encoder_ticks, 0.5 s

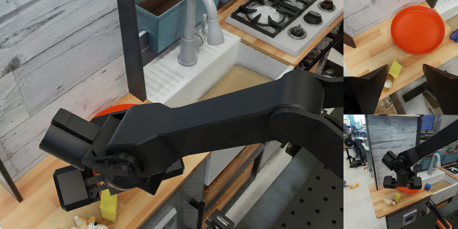R joints 24 151 113 -31 22 46, 536 171 105, 45 -21 -87, -43 -90 -1, 62. Camera 229 362 675, 45 -47 -76, -72 -69 0
2323,3766,3329,1693,2294,2567,62

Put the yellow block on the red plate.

2340,3813,3376,1688,2279,2673,52
